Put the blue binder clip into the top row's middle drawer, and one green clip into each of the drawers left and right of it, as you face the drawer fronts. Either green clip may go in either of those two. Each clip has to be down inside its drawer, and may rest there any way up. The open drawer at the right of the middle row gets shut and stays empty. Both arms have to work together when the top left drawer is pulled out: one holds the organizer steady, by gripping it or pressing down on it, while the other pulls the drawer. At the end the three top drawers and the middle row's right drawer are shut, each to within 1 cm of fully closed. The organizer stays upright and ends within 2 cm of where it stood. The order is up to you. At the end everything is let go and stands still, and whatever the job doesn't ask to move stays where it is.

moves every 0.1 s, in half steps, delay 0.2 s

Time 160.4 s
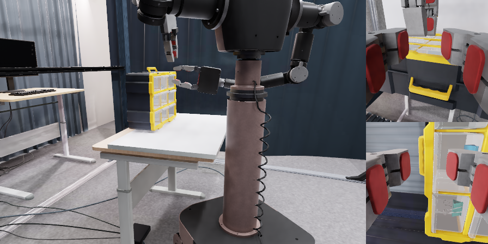C513 R489508612403485521485599501054e642509565 L487486603509594532471533410050e468410517

done
